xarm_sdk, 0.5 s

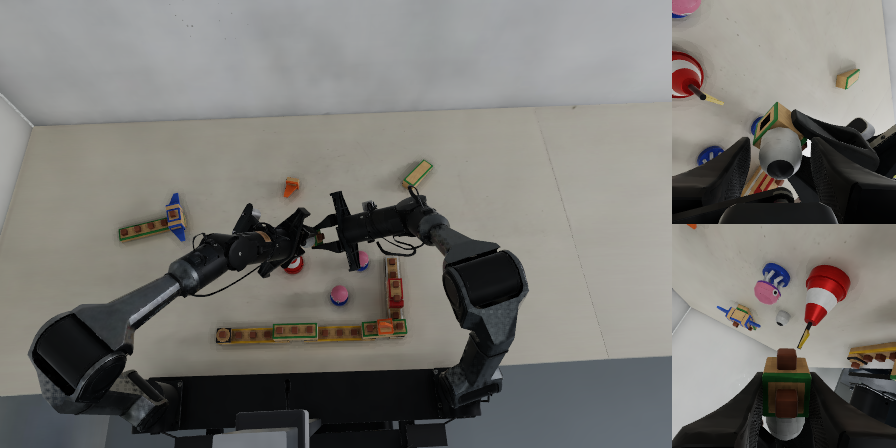R 307 -30 142, 4 86 -52, -89 -20 -41, 31. L 293 -3 164, 36 -55 -76, 53 -55 65, 45. Camera -40 -48 1013, 40 -3 -92, -5 -100 1
right.set_servo_cartesian([307.1, -30.2, 142.2, -141.6, 48.8, -46.2])
right.set_gripper_position(266)
left.set_servo_cartesian([293.1, -2.8, 163.8, 139.6, 5.3, 39.5])
left.set_gripper_position(385)

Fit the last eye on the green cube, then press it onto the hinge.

right.set_servo_cartesian([304.4, -28.4, 143.5, -136.1, 43.0, -36.9])
right.set_gripper_position(0)
left.set_servo_cartesian([293.4, 43.5, 169.2, 147.2, 0.5, 33.3])
left.set_gripper_position(392)
